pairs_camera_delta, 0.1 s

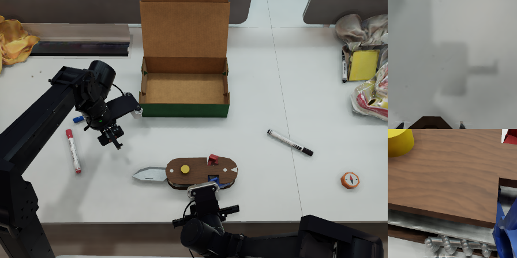R 15 175 847, -21 -48 85, 97 -20 12, 0. L -222 14 837, 3 42 91, 56 75 -36, 25. Camera 848, 1 -46 -89

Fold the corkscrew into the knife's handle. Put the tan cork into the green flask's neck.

R: position x=+2 y=-7 z=-1 rotation rx=+1.0 ry=+0.6 rz=+1.5 | L: position x=-22 y=-1 z=-3 rotation rx=+4.9 ry=+3.1 rz=-8.9 grip=-25
